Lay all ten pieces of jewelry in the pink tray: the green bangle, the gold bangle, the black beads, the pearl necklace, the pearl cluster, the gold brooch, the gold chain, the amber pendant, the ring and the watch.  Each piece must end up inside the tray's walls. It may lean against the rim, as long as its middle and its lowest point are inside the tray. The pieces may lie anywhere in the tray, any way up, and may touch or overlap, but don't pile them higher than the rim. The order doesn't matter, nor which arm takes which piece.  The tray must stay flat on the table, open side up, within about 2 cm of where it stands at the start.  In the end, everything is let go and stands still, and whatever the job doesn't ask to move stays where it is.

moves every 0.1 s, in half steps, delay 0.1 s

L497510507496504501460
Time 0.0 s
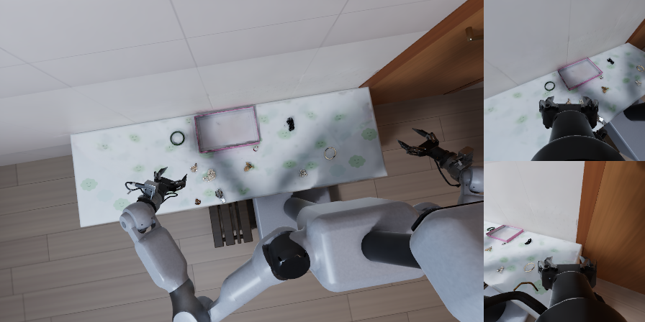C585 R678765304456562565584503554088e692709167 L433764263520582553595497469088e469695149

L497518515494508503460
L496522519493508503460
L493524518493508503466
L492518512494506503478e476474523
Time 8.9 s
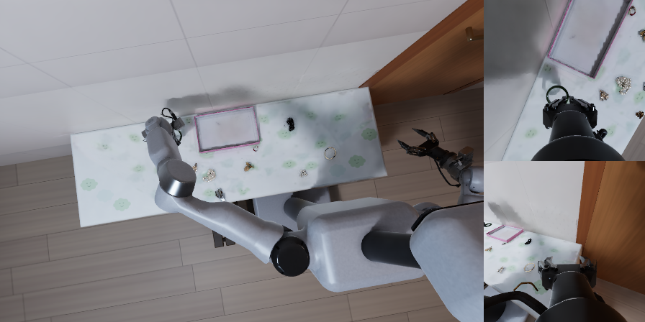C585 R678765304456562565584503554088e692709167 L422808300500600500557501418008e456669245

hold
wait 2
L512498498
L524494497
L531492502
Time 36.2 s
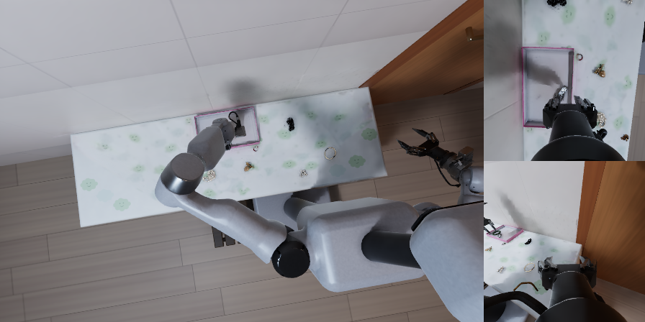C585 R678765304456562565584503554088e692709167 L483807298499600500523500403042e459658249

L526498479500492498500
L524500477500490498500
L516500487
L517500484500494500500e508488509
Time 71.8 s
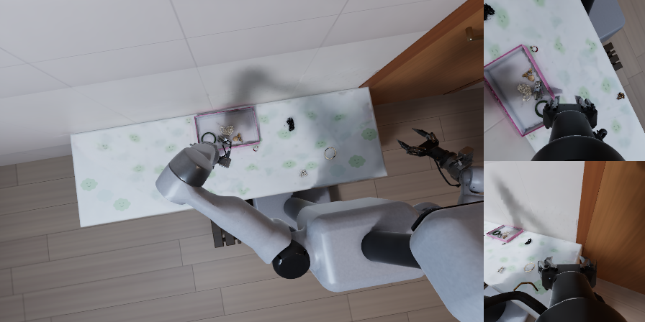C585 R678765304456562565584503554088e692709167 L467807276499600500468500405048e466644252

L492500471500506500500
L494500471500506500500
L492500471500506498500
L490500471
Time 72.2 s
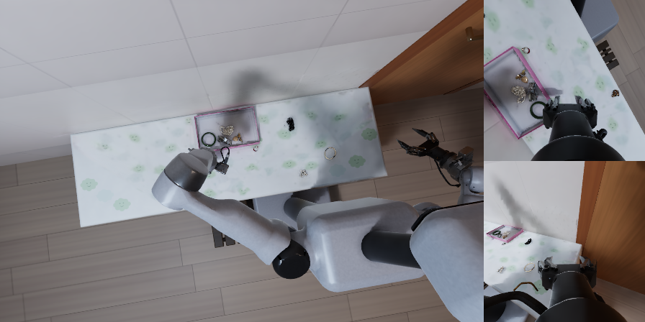C585 R678765304456562565584503554088e692709167 L465807270499600500463500407048e464643249

L491500473500504500500
L492500471500506500500
L492500471500506498500
L490500469500506498500
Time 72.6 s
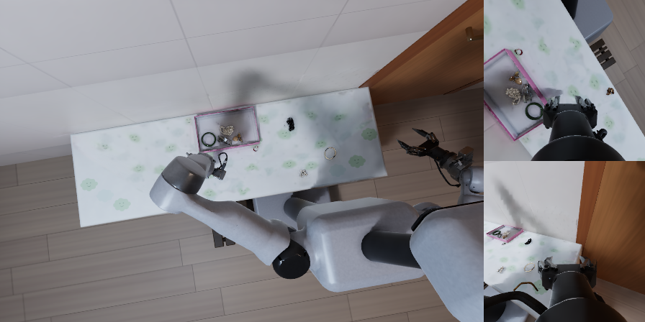C585 R678765304456562565584503554088e692709167 L463808265499600500460499408048e463643247

L490498471500506500500
L492500469500506500500e488498478
L492500471502506498500e487498476
L492500471500504498500
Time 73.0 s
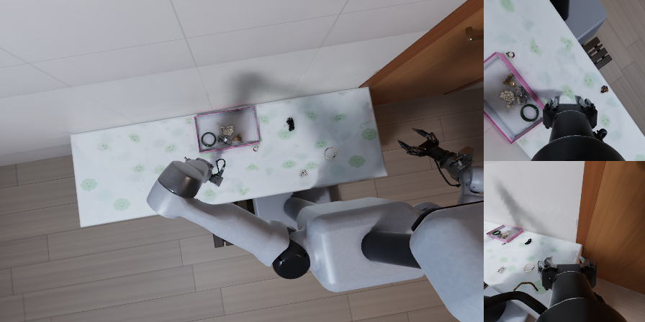C585 R678765304456562565584503554088e692709167 L460808260499600500455500411048e462642245

L493500473500504500500
L495500473500506498500
L494500469500506498500
L492500471500506500500
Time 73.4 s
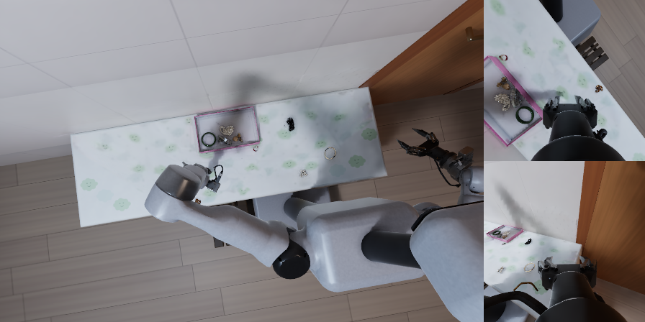C585 R678765304456562565584503554088e692709167 L458808254499600500452500412048e461642243

L492500469500506500500
L492500471
L490500471500504498500
L493500473500506498500
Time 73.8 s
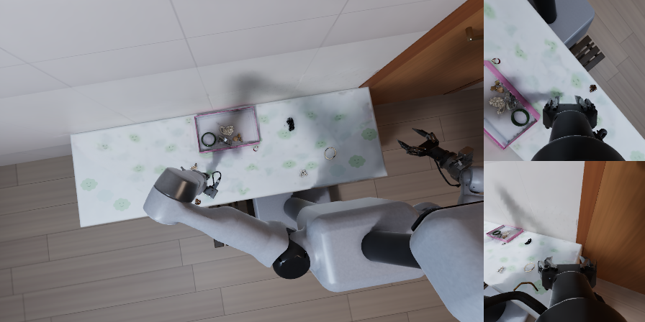C585 R678765304456562565584503554088e692709167 L456808249499600500448499414048e460642241

L492500471500506500500
L490500471500506500500e490500482
L492500471500504498500e490500480
L492500471500504498500
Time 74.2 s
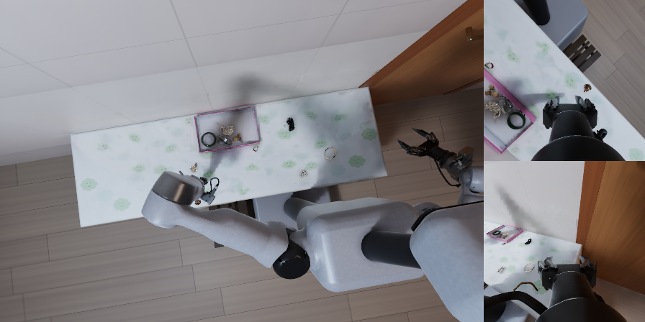C585 R678765304456562565584503554088e692709167 L453808243499600500444499417048e459642239

L490500471502506500500
L490500471500506500500
L492500471500504498500
L493500475500504498500
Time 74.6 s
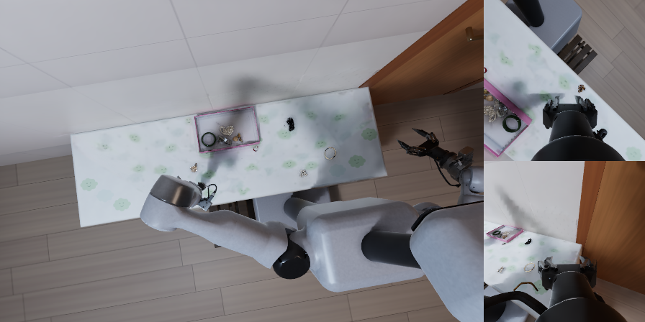C585 R678765304456562565584503554088e692709167 L451808238499600500441500419048e458642238

L491500473500504500500
L491500477500506500500
L494500479
L495500483500502500500
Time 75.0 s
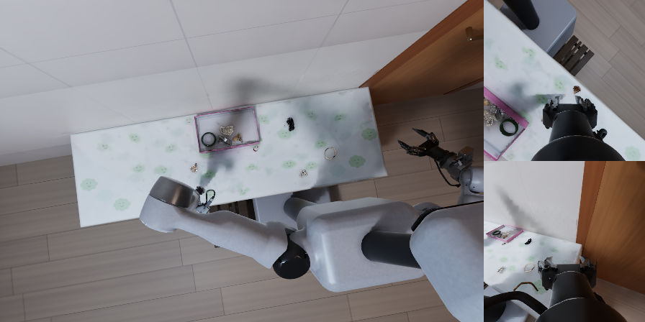C585 R678765304456562565584503554088e692709167 L449808233499600500438499422048e458642237

L493500483500504500500
L495500485
L495502487
L495502487502502498500
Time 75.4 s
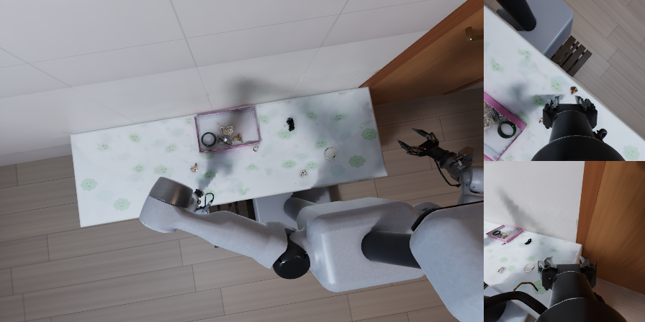C585 R678765304456562565584503554088e692709167 L448808231499600500436499423048e458642236

L495500487
L495500485500502500500
L498500490
L500500490
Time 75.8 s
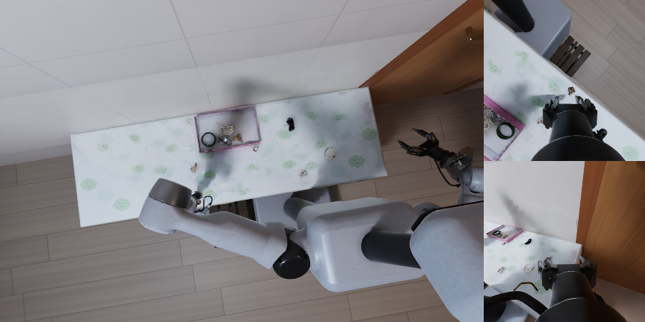C585 R678765304456562565584503554088e692709167 L447808229500600500435500424048e457643236

L500500488500502500500
L498500488
L500502488500502498500
L500502488
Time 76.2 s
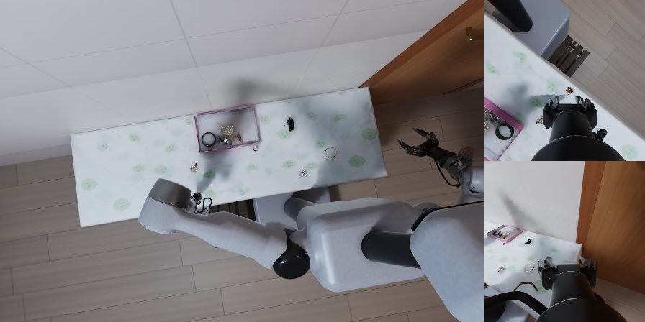C585 R678765304456562565584503554088e692709167 L446808227499600500434500425048e457643236

L497500486500502500500
L499500486
L502500489
L505500495
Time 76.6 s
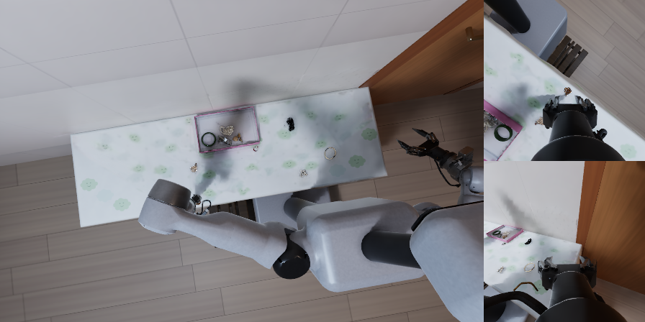C585 R678765304456562565584503554088e692709167 L445808225499600500433500426048e457643235

L506500497
L506502497
L506502497
L504500497
hold
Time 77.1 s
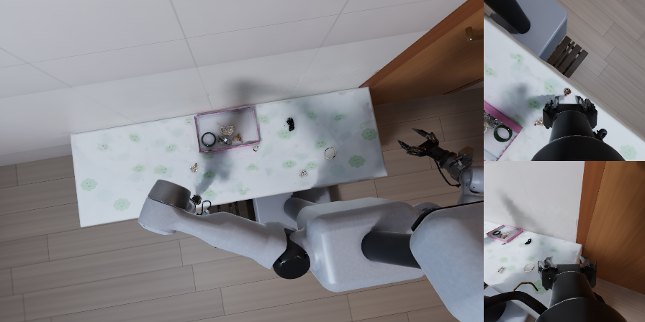C585 R678765304456562565584503554088e692709167 L445809225499600500433500426048e457643235

hold
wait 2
L502512500
L502524498
L497528494
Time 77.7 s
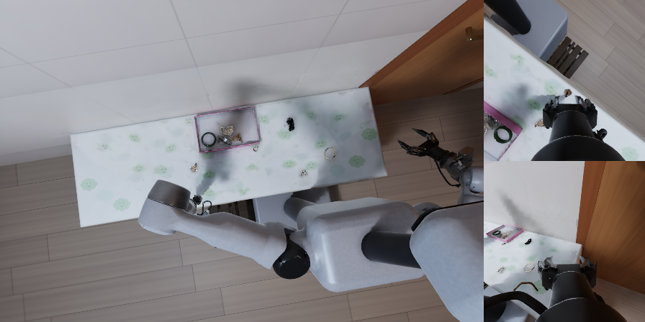C585 R678765304456562565584503554088e692709167 L446810224500600500433500426048e456645235

L494528499
L494530501
L494530501
L496522501
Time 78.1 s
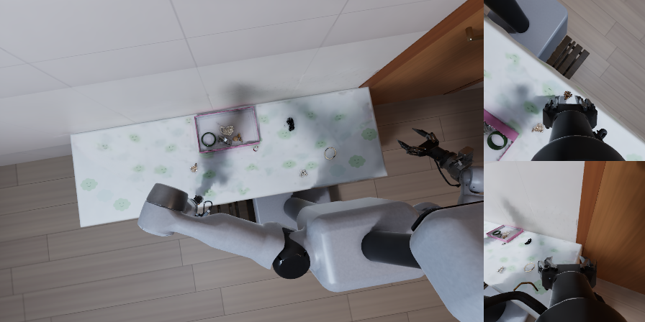C585 R678765304456562565584503554088e692709167 L446816224500600500433500426048e454650233

L494522501
L494524503
L494520501
L494512501
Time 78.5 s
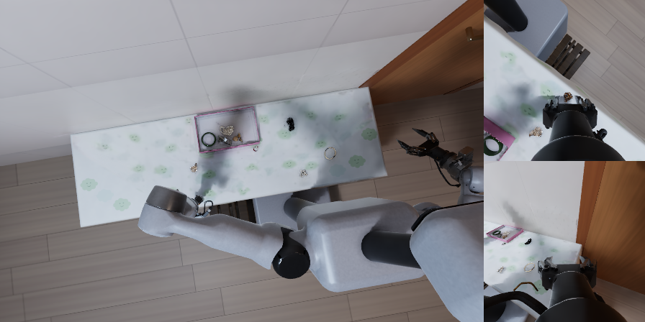C585 R678765304456562565584503554088e692709167 L446820224500600500433500426048e452654231

L494506501500502500495
L494502501498502500495
L496502501500500500492
L496500501500500502492
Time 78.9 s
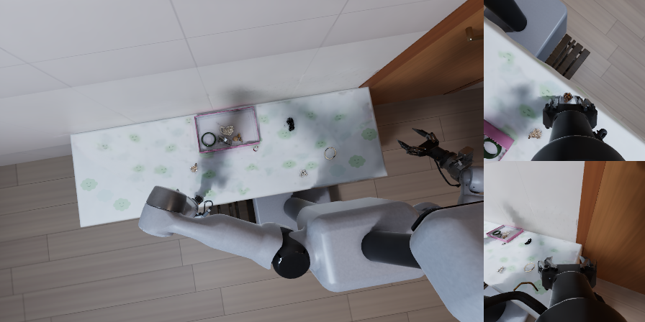C585 R678765304456562565584503554088e692709167 L446821224501600500432500426043e452655231

L496500501500500502492
L498500498500500500492
L500500500500500500492
L500500500500500500492
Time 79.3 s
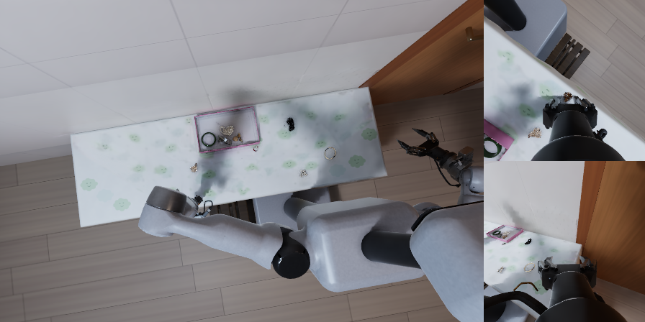C585 R678765304456562565584503554088e692709167 L446821224500600500432500426033e452655231

L500500500500500500492
L500500500500500500492
L500500500500500500495
L500500500500500500506
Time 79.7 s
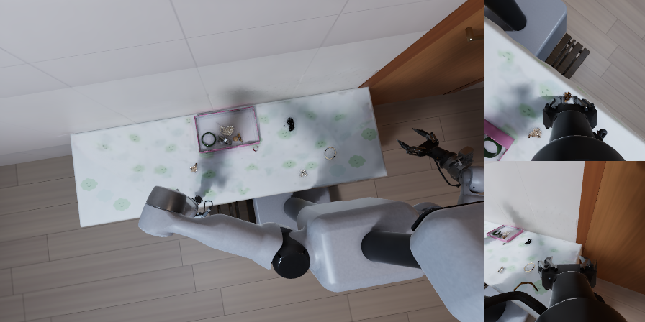C585 R678765304456562565584503554088e692709167 L446821224500600500432500426030e452655231

L500492500
L500482500
L500474502
L502470502
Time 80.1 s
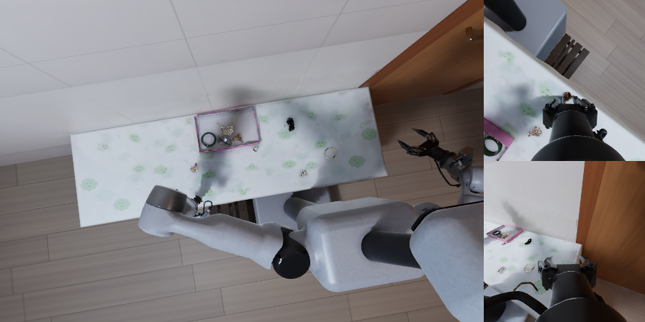C585 R678765304456562565584503554088e692709167 L445819224500600500432500426030e452653232

L504470501
L504480501
L504480501
L504474501
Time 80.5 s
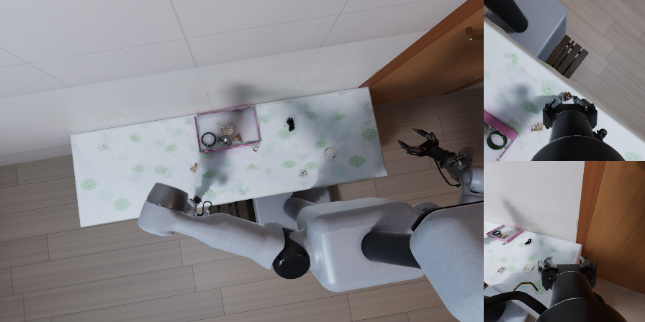C585 R678765304456562565584503554088e692709167 L445814224500600500432500426030e454648233

L503468504
L502468502
L502482502
L504494501
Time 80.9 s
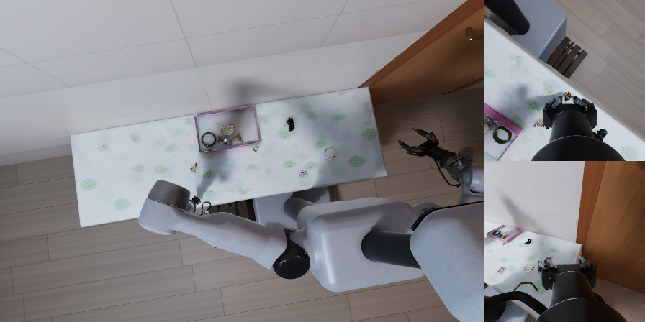C585 R678765304456562565584503554088e692709167 L445809224500600500432500426030e456644235

L504498501
hold
hold
hold
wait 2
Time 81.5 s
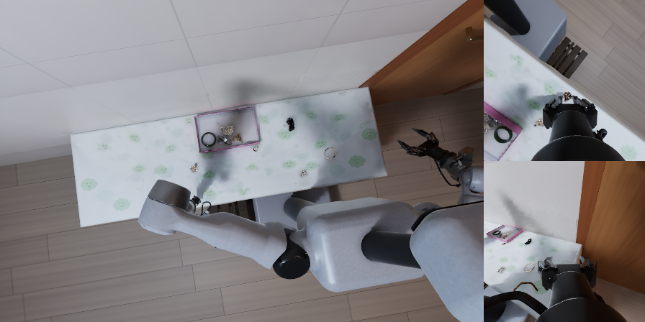C585 R678765304456562565584503554088e692709167 L445808224500600500432500426030e457643235

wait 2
L508498509
L514494518
L519492525500502500500
L519492525
L516494521500504500500
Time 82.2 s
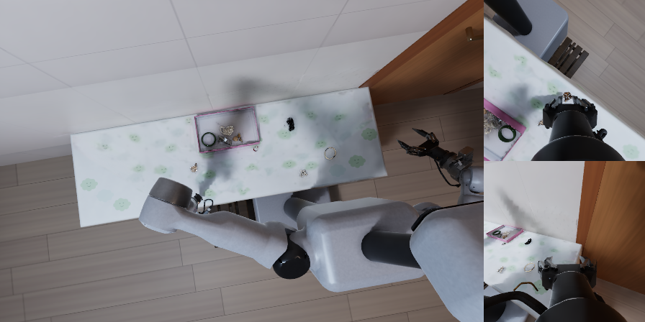C585 R678765304456562565584503554088e692709167 L448807227500600500432500426030e458642237

L516494521
L517496523
L519496525
L519496525500504500500
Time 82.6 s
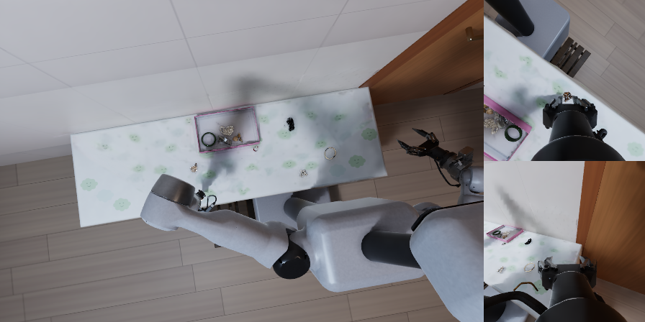C585 R678765304456562565584503554088e692709167 L451806231500600500431500427030e459640238

L519496527
L519496527
L519496525
L516498519500502500500
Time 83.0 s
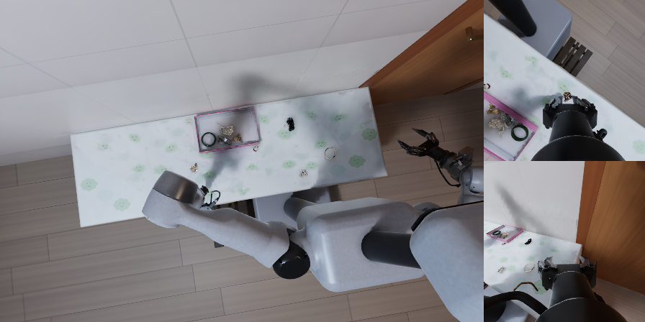C585 R678765304456562565584503554088e692709167 L455805236500600500430500428030e461639240

L514500520
L516500521500504500500
L521500522
L521500522
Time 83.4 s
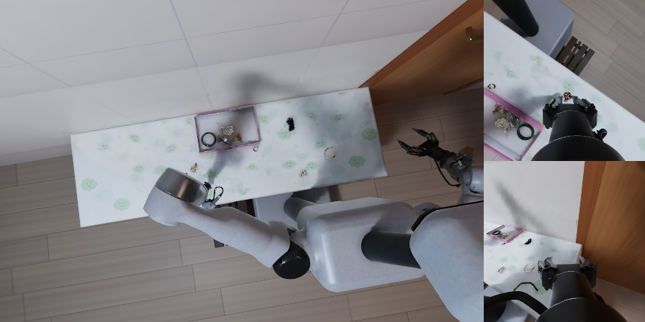C585 R678765304456562565584503554088e692709167 L458805240500600500429500430030e462638242

L519502523
L519502523500504500500
L521502522
L516500517
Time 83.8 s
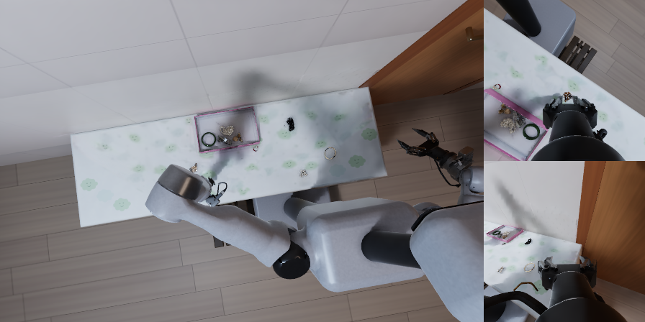C585 R678765304456562565584503554088e692709167 L462805245500600500428500431030e463638243

L516500517e500502498
L518502519500502500500
L521502524
L519502523500504500500
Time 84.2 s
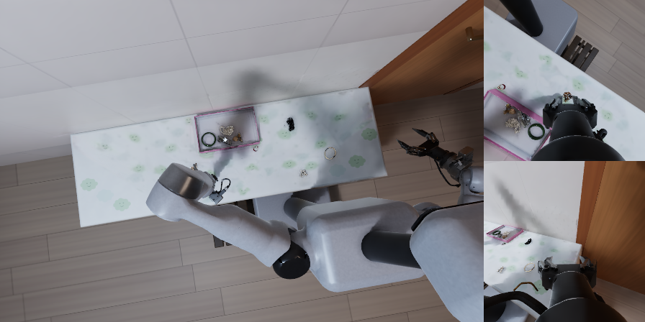C585 R678765304456562565584503554088e692709167 L465805249500600500427500431030e463638244

L519502523
L521500522
L521500522498502500500
L518502517
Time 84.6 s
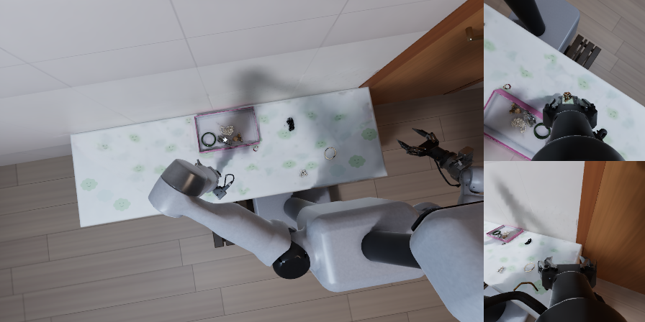C585 R678765304456562565584503554088e692709167 L469804254500600500426500432030e465638246

L516502519500504500500
L516502519
L517502523
L517502523500502500500
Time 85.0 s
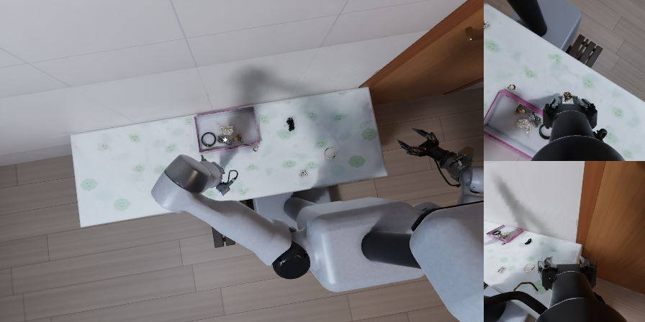C585 R678765304456562565584503554088e692709167 L472804258500600500425500433030e466639249

L517502523
L515502526500504500500
L517502525
L512502520e498504502
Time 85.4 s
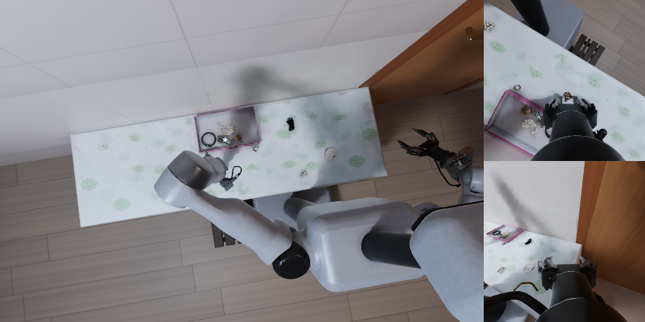C585 R678765304456562565584503554088e692709167 L476805262500600500424500435030e467639251

L512502520e498506502
L515502524500502500500
L515500526
L515500526500504502500
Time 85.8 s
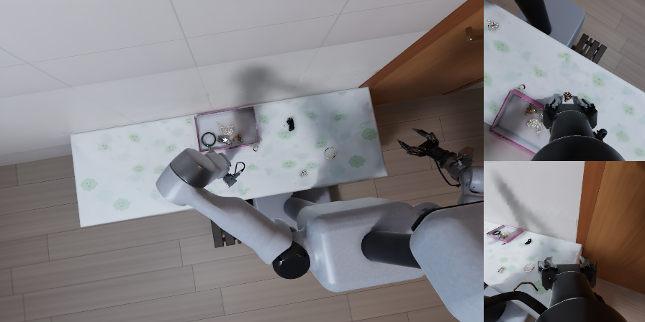C585 R678765304456562565584503554088e692709167 L479805266500600500424500436030e468640253

L515502526
L516502528
L516502528500502500500
L512502520
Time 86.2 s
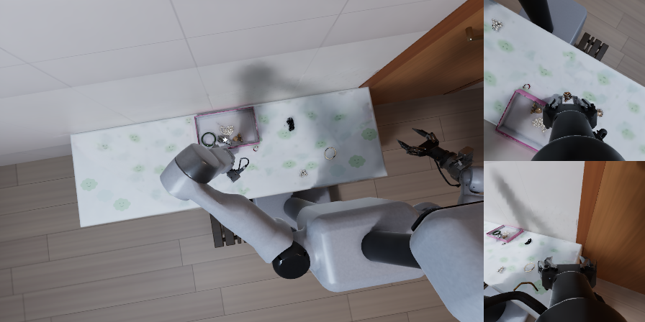C585 R678765304456562565584503554088e692709167 L483804271500600500423500437030e470640256

L510502520
L512502522500502502500
L516502528
L517502525500504500500
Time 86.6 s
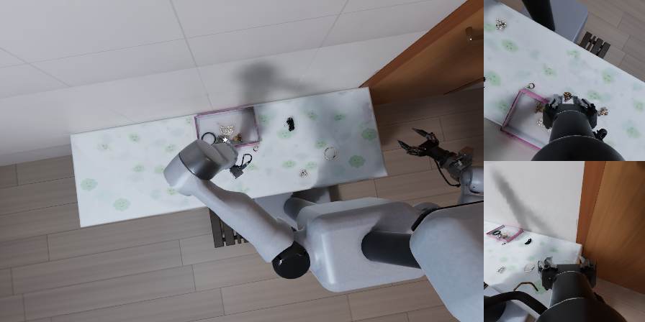C585 R678765304456562565584503554088e692709167 L486805275500600500422500438030e472641258

L515502526e501508506
L515502526e501508506
L518502527502502500500
L512500522
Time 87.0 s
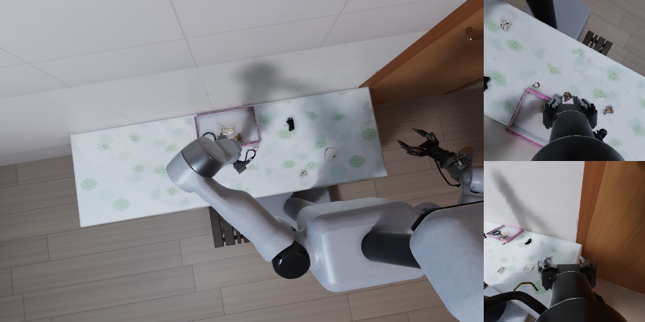C585 R678765304456562565584503554088e692709167 L490805280500600500421500439030e473642260

L512500520
L515502524
L517502525500504502500
L515502526
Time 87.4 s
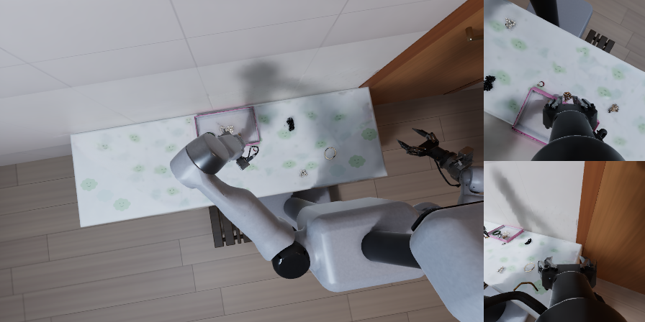C585 R678765304456562565584503554088e692709167 L493805284500600500420500440030e475642262

L517502525
L518502527
L518502527500502500500
L512502522
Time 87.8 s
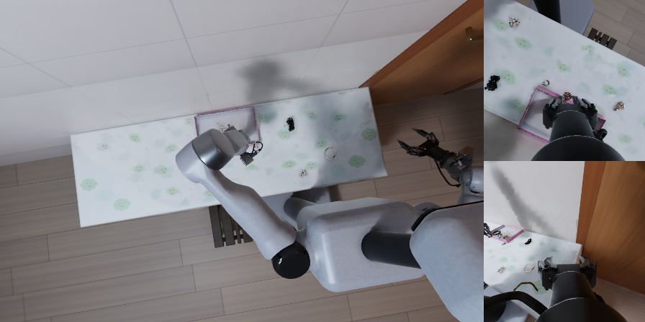C585 R678765304456562565584503554088e692709167 L497805288500600500419500441030e478643265

L512502520500502500500
L514502522
L516500528500504500500
L516500528
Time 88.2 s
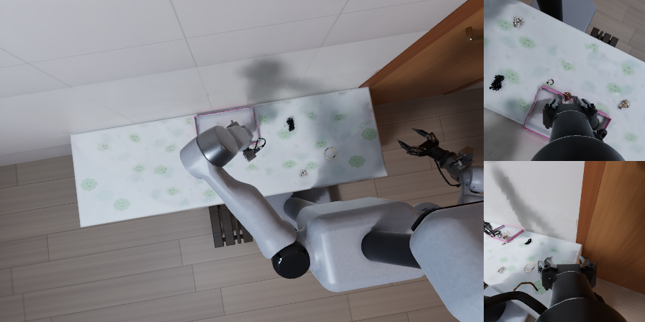C585 R678765304456562565584503554088e692709167 L500805292500600500418500442030e480644268

L516502528
L517502525
L517502525500502502500
L514502522
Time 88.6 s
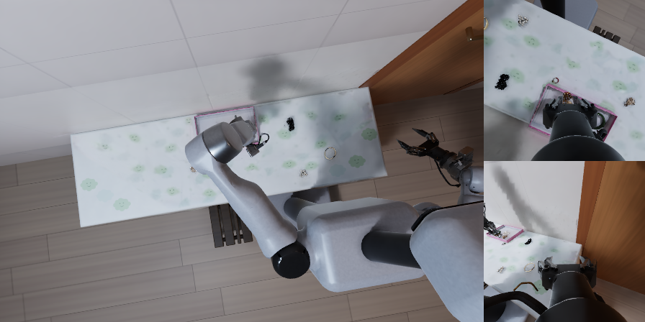C585 R678765304456562565584503554088e692709167 L504805297500600500418500443030e483645270

L514506520500504500500e501514506
L512510522e499518506
L515512526
L515512526
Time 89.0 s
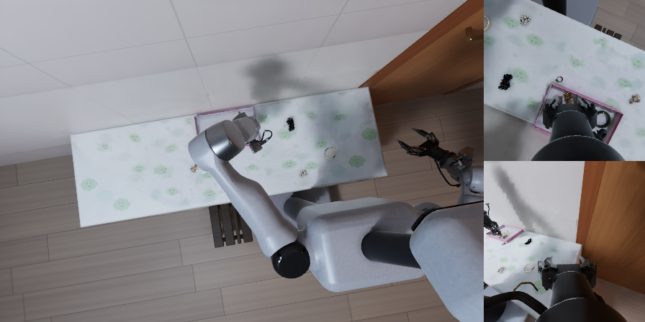C585 R678765304456562565584503554088e692709167 L507806301500600500416500445030e484647272

L517512525500502500500
L517512523
L515510524500502502500
L509508517
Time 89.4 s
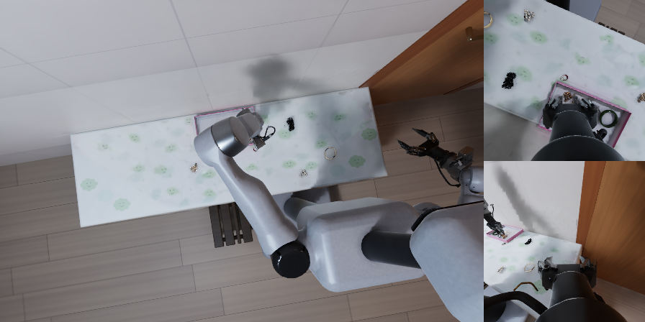C585 R678765304456562565584503554088e692709167 L510808306500600500416500446030e487650275

L504514509
L501520504500502500500
L500522502
L501520504
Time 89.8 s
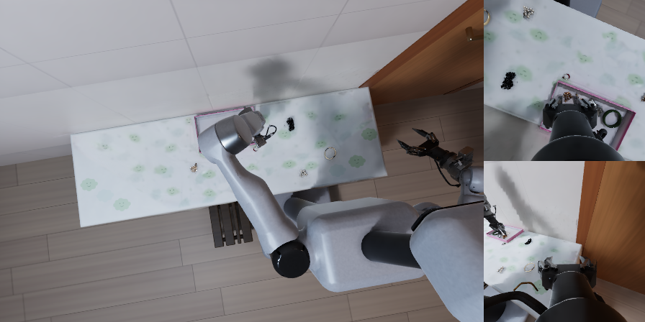C585 R678765304456562565584503554088e692709167 L511810307500600500415499447030e489652277

L501518504
L501518506
L501516506
L501514504
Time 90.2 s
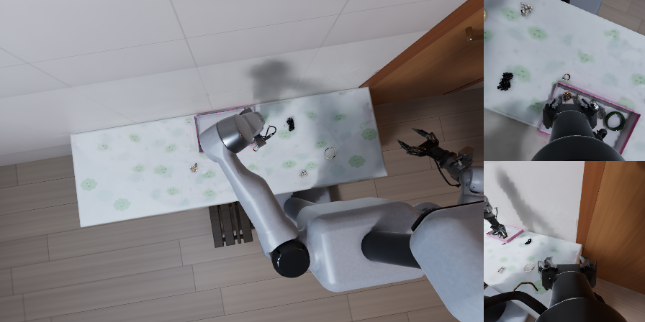C585 R678765304456562565584503554088e692709167 L511814307500600499415499447030e489655278

L501512504
L499512504e491514498
L499512506e491514498
L499512504
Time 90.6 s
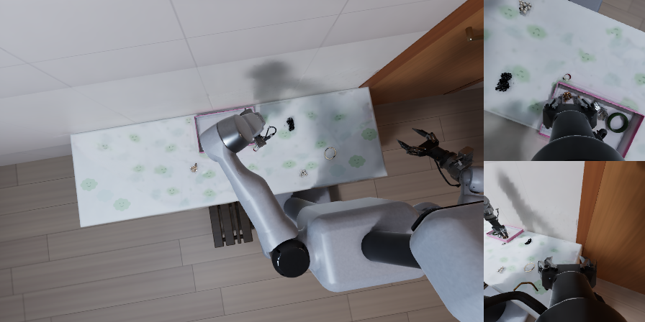C585 R678765304456562565584503554088e692709167 L512816307500600499415500447030e489657278

L499510504
L499510504
L499512504
L499512504
